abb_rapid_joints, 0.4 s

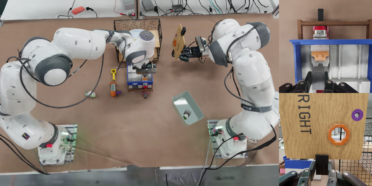R joints 39 48 -41 -120 107 65 -156, 500 -237 137, -3 100 0, 100 3 0, 26. L joints -40 36 -18 -96 13 132 117, 388 -35 96, 0 -1 -100, -1 100 -1, 24. Camera -185 17 1055, 40 -1 -91, -4 -100 -1
T_ROB_R: MoveAbsJ [39.1,48.0,-40.6,-119.6,106.6,64.8,-155.6], vmax, fine, tool0;
T_ROB_R: g_MoveTo 26.5;
T_ROB_L: MoveAbsJ [-39.9,36.4,-17.9,-95.9,13.2,131.8,116.8], vmax, fine, tool0;
T_ROB_L: g_MoveTo 23.6;

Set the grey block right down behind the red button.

T_ROB_R: g_MoveTo 0.0;
T_ROB_L: MoveAbsJ [-39.8,36.2,-17.9,-96.1,13.0,131.3,116.7], vmax, fine, tool0;
T_ROB_L: g_MoveTo 0.0;
